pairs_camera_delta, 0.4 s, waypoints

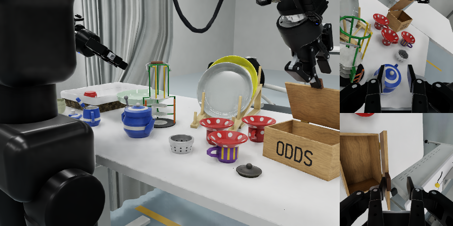R 323 -79 712, 54 64 55, 63 -74 25, 41. L -142 -145 959, 80 49 -36, -28 -22 -93, 38. Camera 304, 0 -97 -26

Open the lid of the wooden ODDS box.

R: position x=+41 y=-23 z=+24 rotation rx=-2.2 ry=-0.8 rz=+2.9 grip=+2 | L: position x=+0 y=+6 z=-20 rotation rx=+23.2 ry=+17.3 rz=+9.7 grip=+1
